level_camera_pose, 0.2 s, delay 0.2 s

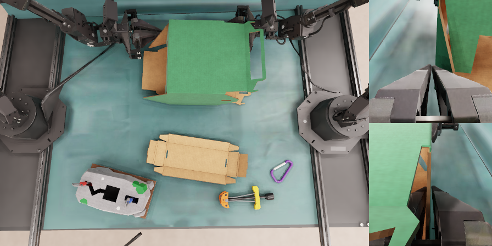R 121 609 415, -100 9 0, 0 -2 100, 2. L -70 620 417, 99 8 14, 14 -1 -99, 0. Camera 681, 2 98 19, 100 -2 0
R530652354400509500500498600002 L482655354599508514514499401000

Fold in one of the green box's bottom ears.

R530652354400509500500498600000 L489656347600508497497499400000
